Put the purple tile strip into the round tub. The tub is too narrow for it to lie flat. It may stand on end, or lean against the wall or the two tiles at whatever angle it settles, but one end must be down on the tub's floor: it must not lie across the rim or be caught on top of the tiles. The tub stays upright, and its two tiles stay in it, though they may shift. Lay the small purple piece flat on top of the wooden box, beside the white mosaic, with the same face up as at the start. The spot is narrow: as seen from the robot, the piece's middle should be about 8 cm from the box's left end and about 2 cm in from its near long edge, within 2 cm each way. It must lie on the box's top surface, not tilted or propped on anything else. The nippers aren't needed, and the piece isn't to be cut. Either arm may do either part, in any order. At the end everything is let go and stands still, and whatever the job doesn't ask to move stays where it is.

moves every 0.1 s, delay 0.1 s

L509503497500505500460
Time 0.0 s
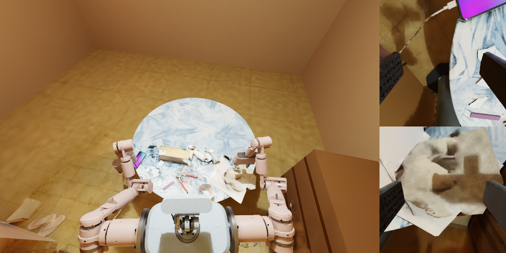C552 R604784376500600501600500505082e625750332 L395785370497600500571502570082e421753327

R497502499 L520506494500509500460
R497502499 L540512488499522499479
R498501499 L555517482499534499495
L558519480499539499500
L555518481498541499500
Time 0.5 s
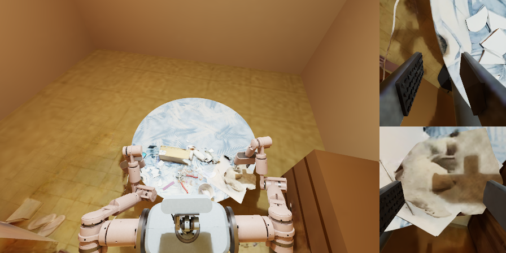C552 R604784376500600501600500505082e625750332 L411790365497600501593503538038e427758320

L552517482498541499500
L550516483499540499500e498515481
L550516483499540499500e493514484
L549517482499541500500
L553518482500540499500
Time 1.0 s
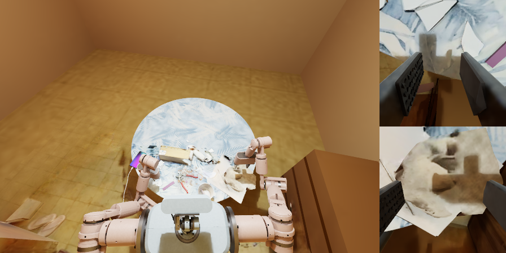C552 R604784376500600501600500505082e625750332 L438799357499600500593501464038e429766310

L556520481500540499500
L547523483500531499500e489506497
L537525487500522500500e483504502
L518521493500512501500
L508515498
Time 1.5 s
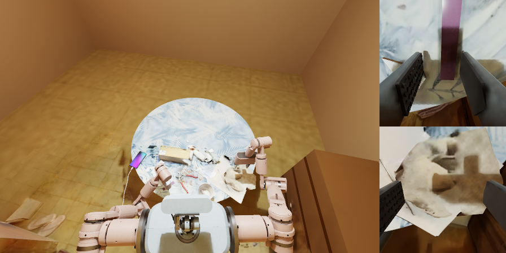C552 R604784376500600501600500505082e625750332 L461810349500600500560500420038e426769306

L503507501
L502501501e494499505
L502499501e495498506
L500499502
L501498502
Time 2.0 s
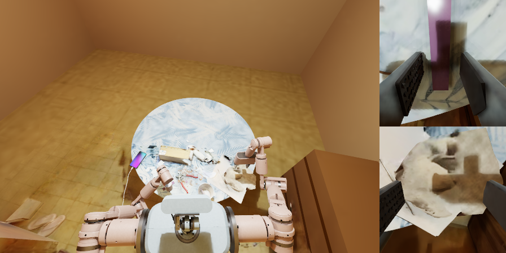C552 R604784376500600501600500505082e625750332 L462814348499600499558500419038e424770306

L501498502
L501498502
L501498502
L501499502
L502499501
L501499501
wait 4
L501500501
L501501500
L500502500
L500503501e489498508
L500503501e487497510
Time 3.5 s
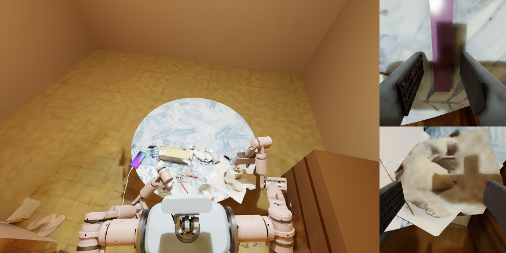C552 R604784376500600501600500505082e625750332 L462814349500600500559500419038e424770306

L498502502
L499502501
hold
L500501500
L500502500e493498505
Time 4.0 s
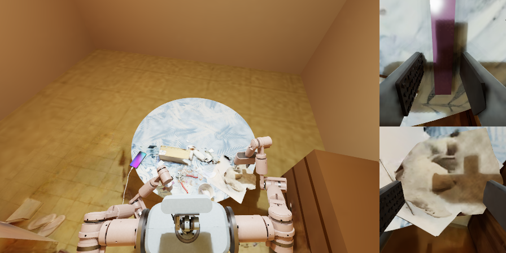C552 R604784376500600501600500505082e625750332 L462815349500600500558500419038e420769308

L501502500e492498506
L499502501
L500502500
L500500500
L500500500
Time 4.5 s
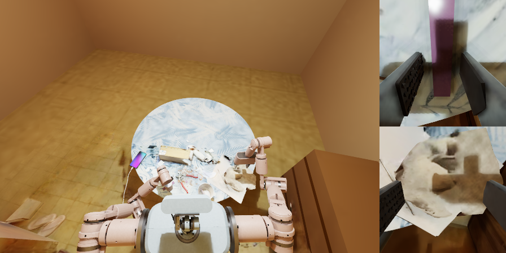C552 R604784376500600501600500505082e625750332 L462816349500600500559500419038e418769310

L500500499
hold
L500500500500500500463
L500500500500500500463
L500499500500500500482
L500499500500500500483
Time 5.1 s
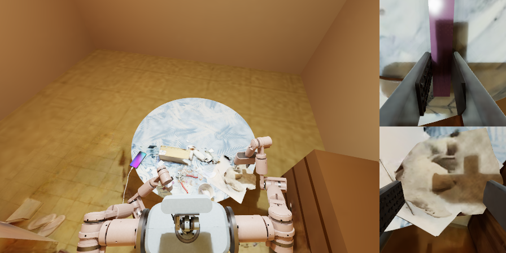C552 R604784376500600501600500505082e624750332 L462815349500600500559500419019e418769310

L500500500500500500483
hold
R490498499501501502464 L504490502498505497490
R480496498502503503464 L508481504497509494490
R458493495504506508487 L520473513495518488490
R441490493505508512500e476509499 L532470519494526482490
R434489492506509515500e499503497 L536472523495527479490e485473537
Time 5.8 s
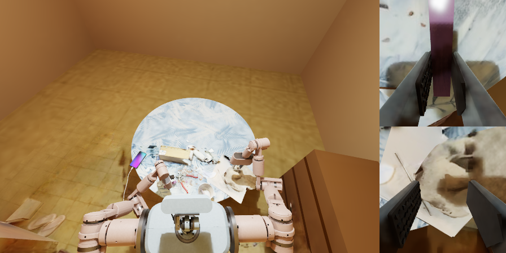C552 R591781374492600505600508497047e622750332 L468808351512599493538489408019e417765316

R435488492507509516500 L534477522496527478490e482472535
R438488491507510517500 L531479523499527477490
R440488487505511518500e611367512 L532479522500525476490
R437490481502514521500e576354513 L535479522501523475490
R434489481502516524500e538350517 L536478523503522474490
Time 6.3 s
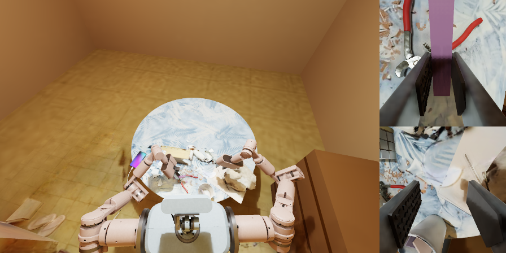C552 R559776372468593520592535485047e643727335 L486797362544586475480483404019e413752330

R431487483502517525500e501356522 L536478522504518477490e505469523
R431486486502515525500e461357527 L534479522503514481490e510465524
R430492491502511522500e442406530 L524484516502508490490
R430500495503506518500e440471529 L516488511500501497490
R440514500503501510500e451516525 L508494505
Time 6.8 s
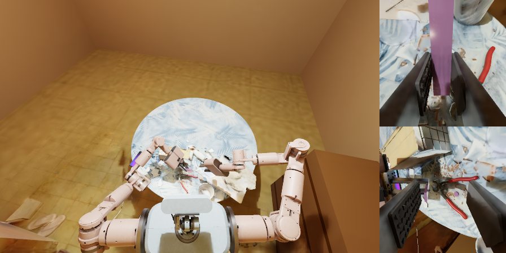C552 R526771368443575534566566465047e640682346 L501788373562571466453500412019e416739340

R457526505502498503500 L503498501
R477523508 Le492494505
R486515504 Le491493506
R493506501 L498501502
R498502500
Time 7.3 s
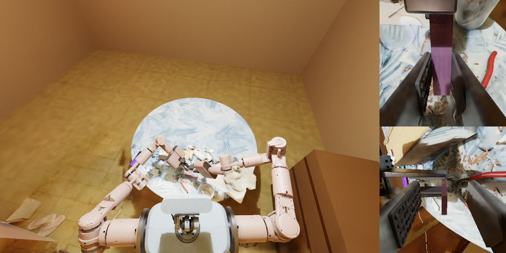C552 R510779370439571535562571466047e625691352 L503787373562570466452500412019e415736342

hold
hold
hold
R500500499500500500478
R500500499500500500478
R500501499500500500477
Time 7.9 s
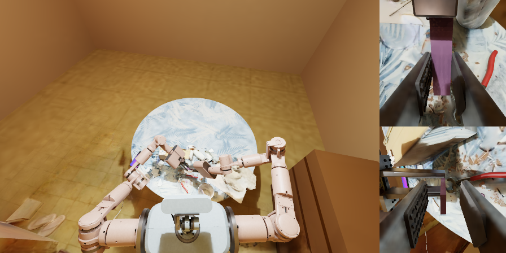C552 R510780370438570535562571466028e624691353 L503787373562571466453500412019e415736342

R500501500500500500484
R500500500500500500487
R500500500500500500493
hold
hold
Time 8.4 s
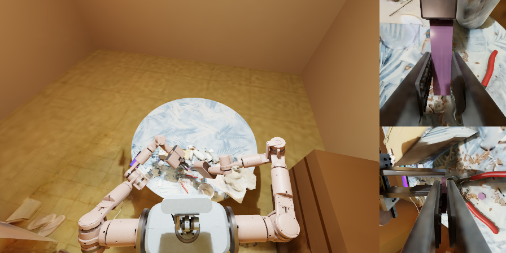C552 R510780370438570535562571467004e624692353 L503787373562571466453500412019e415736342

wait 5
L500500500500500500520
L500500500500500500520
L494493503500500500513
L489487506
R501490499500498496497 L482480510e485484510
R502480497501495492497 L478475513e483479511
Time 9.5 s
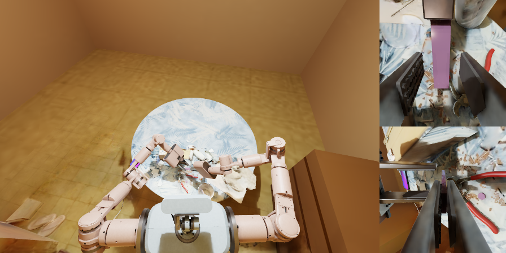C552 R510780370439571534563570466005e623688352 L500784375562570466452500412037e414734343

R508466489502490483497 L481480512
R516460480501486475497 L489487507
R520464474500483474497 L495494503
R522475470499483475497e476458486 L498499501
R525483467497483475497e478477492
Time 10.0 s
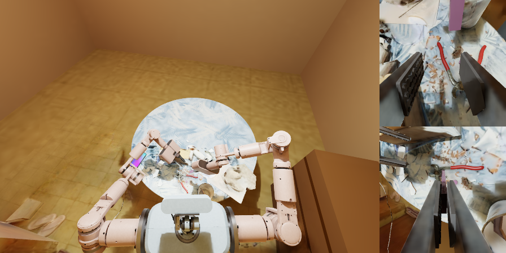C552 R518765360462589524590542487005e610658348 L494777378562571467453500412037e409728346

R523485465495482476497
R525486464494481477497
R527486462493481477497 Le496495502
R526492464493484481497 Le495494503
R523499466493487485497e482505502
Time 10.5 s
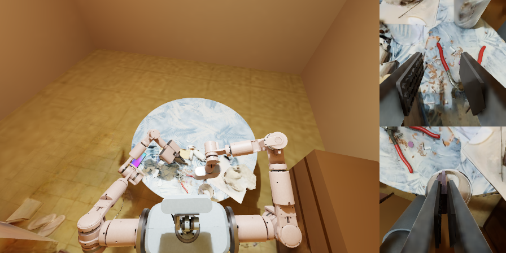C552 R532759341498600507598500519005e598651345 L494776378562570466453500412037e408728346

R514507479496493492497e491510505
R505511490498497498497
R502507496
R501502499
hold
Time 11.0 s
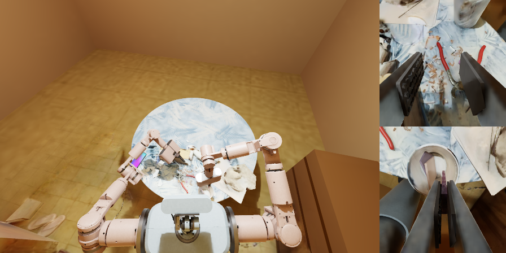C552 R538760334508600503596491528005e594653346 L493777378562571466453500412037e407727346

hold
R502508500
R504515499
R503530499
R501542499
R501545498
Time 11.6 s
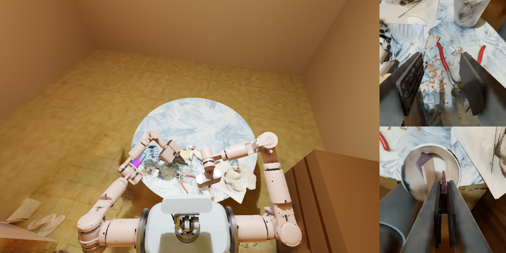C552 R539769335508600504596491528005e593657348 L493777378562571466453500412037e407727346

R501543498e494540513
R500535498e497538512
R500529497
R500519499
R500512500
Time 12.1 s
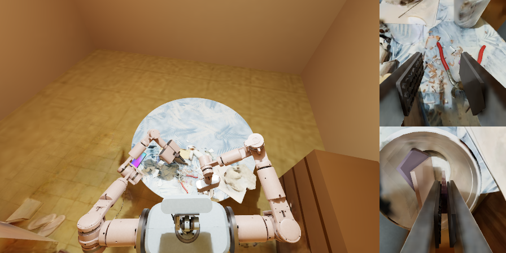C552 R539787334509600503595491529005e590672353 L493777378562571466453500412037e407727346

R500505500
Re502507502
Re502506501
hold
hold
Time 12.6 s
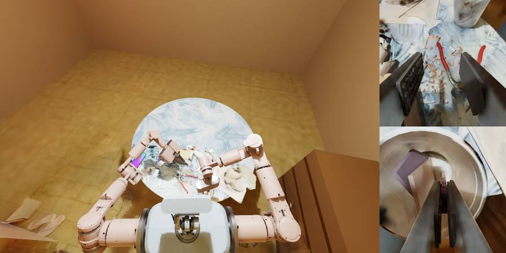C552 R539790334508600503595491529005e590675353 L493777378562571466453500412037e407727346

hold
R500500500500500500514 L502508495501499503500
R500500500500500500512 L504516489502498506500
R500498500500500500507 L508534477505494514500
R500497500 L510547469507489521500
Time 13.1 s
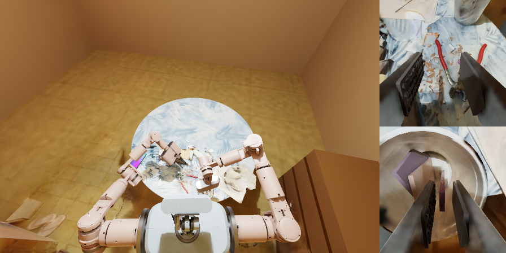C552 R539789334508600503595491529016e590675353 L495781375558576470457498410037e408731345

R499488500 L511553464509489522500
R500480500e506494499 L511552465510489522500
R500468501501500500515e510489498 L510546472509491518500e535534474
R500460500500500500515 L509541478508494513500e537536469
R499468501500500500505 L507530485503496507500
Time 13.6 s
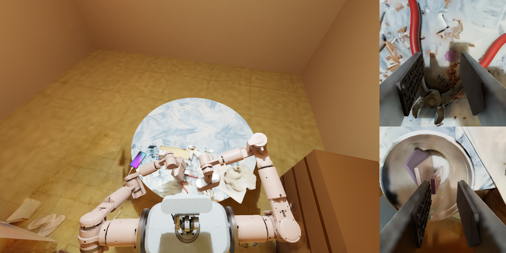C552 R539780333509600502595491528028e592672353 L499806361529595492478499402037e415745336

R499480502 L504519491
R500492501 L501509499e506510490
R500498501 L500503500e505508492
L501500498
hold
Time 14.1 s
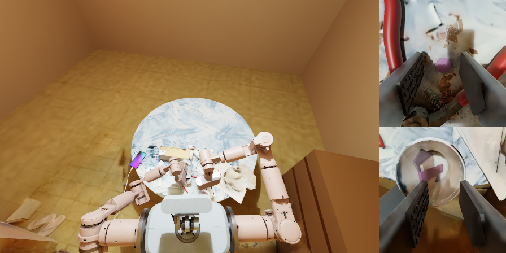C552 R538773333509600503596491528031e594667352 L501813358525597494480499402037e421752330

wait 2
L501501500
L502501500
L502501499
L502502499e508508490
L501502499e508509489
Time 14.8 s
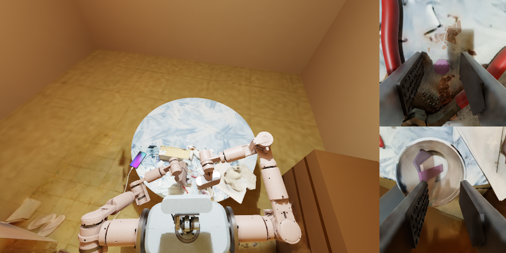C552 R538773333509600503596491528031e594667352 L501813358525597494480499402037e422752329

L502502498
L500502499
L500502500
L500502500
L500502500
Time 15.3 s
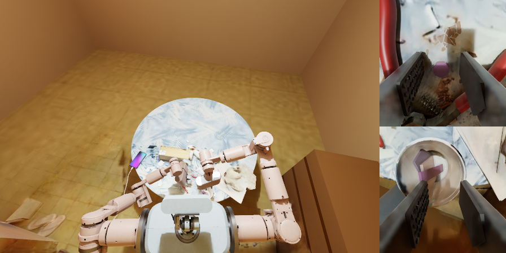C552 R538773333509600503596491528031e594667352 L501814358525597494480499402037e424754327

L500502500e504505494
L500502500e504505494
L500500500
L500500500
hold
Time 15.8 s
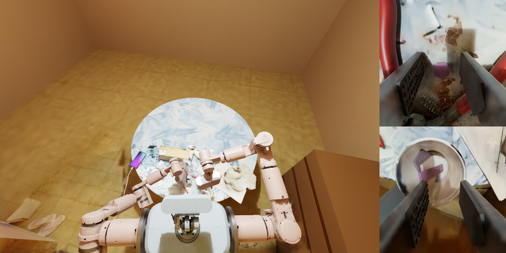C552 R538773333509600503596491528031e594667352 L502815358525597494480499402037e425755326

hold
L500500500500500500463
L500500500500500500463
L500500500500500500485
L500500500500500500485
L500500500500500500485
hold
L498491502
L497481504
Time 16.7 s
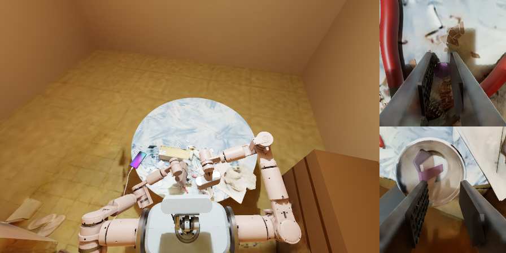C552 R538773333509600503596491528031e594667352 L501814358525597494480499402016e425755326

L489467515
L482456526
L477453533
L475455536
L472458538
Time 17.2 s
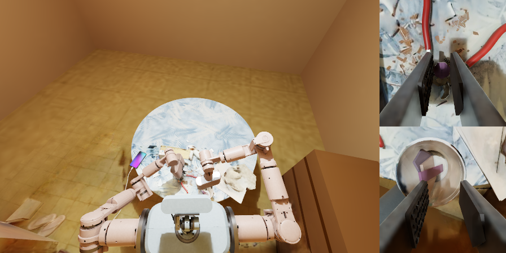C552 R538773333509600503596491528031e594667352 L493796368525597493480499402016e422746334

L471461539e478461528
L468469543e475460526
L464476548
L463488549
L463496549
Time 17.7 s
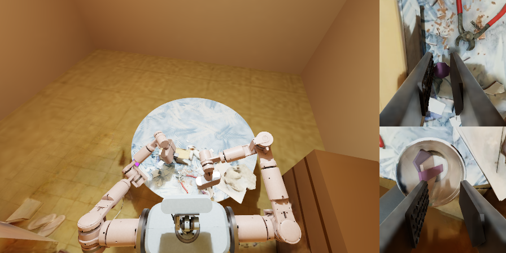C552 R538773333509600503596491528031e594667352 L476781389525597494479499402016e413728346

L468506541
L474512534
L485514519
L494512508
L499507503
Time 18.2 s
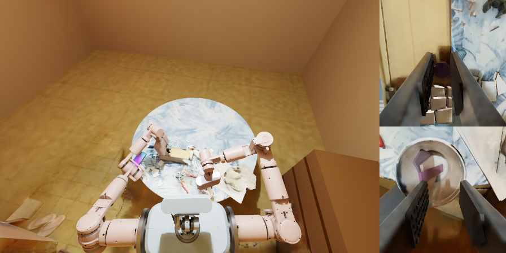C552 R538773333509600503596491528031e594667352 L463786405525597494480499402016e410719349

L500502500
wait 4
L500501501
L500502501
L500503500
hold
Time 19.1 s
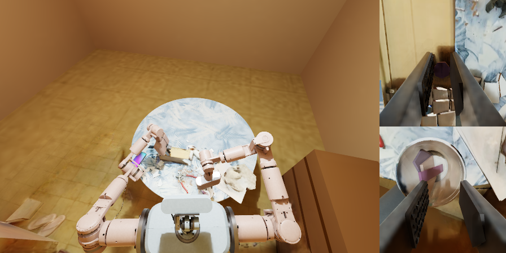C552 R538773333509600503596491528031e594667352 L463787405526597494480499402016e410719349

hold
L500501500
L500502500
L500502500
L500502500
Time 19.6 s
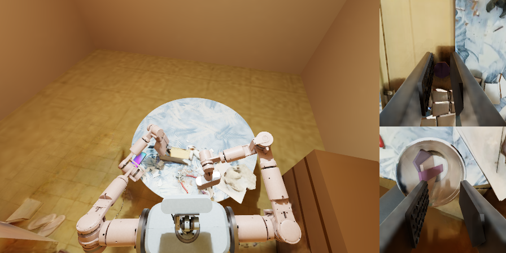C552 R538773333509600503596491528031e594667352 L463788405526596494480499402016e410720349

L500502500
L500502500
L499502500
L500502500
L500502500
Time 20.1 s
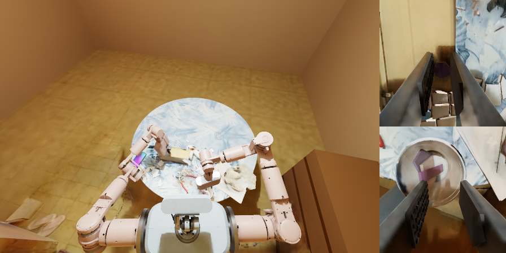C552 R538773333509600503596491528031e594667352 L464788405526596494480499402016e410720349

L500500500
L500500500
L500500500
L500499500
hold
L500499499500500500514
L500499499500500500512
L500498500500500500508
L500496500
L500490500
L500484500
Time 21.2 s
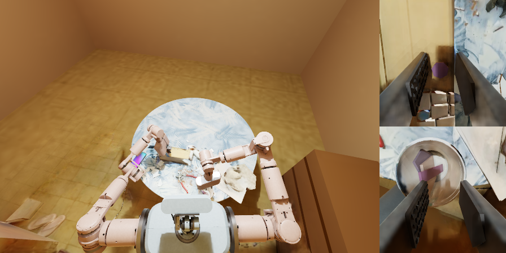C552 R538773333509600503595491528031e594667352 L464788405525597494480499402028e410720349

L500473501500500500508
L500465501500500500508
L500472501
L500482501
L500492500
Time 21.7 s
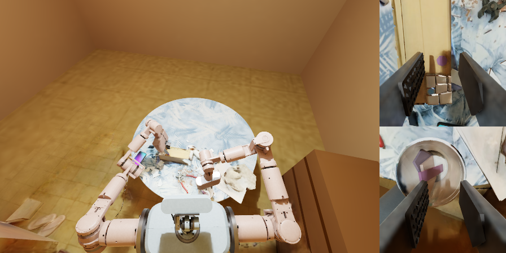C552 R538773334509600503595491528031e594667352 L463775405525597494480499402035e410714351

L500497500
hold
hold
hold
hold
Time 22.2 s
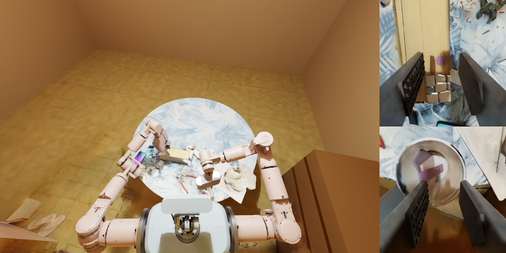C552 R538773334509600503595491528031e594667352 L463774405525597494480499402035e410713351

hold
hold
hold
hold
hold
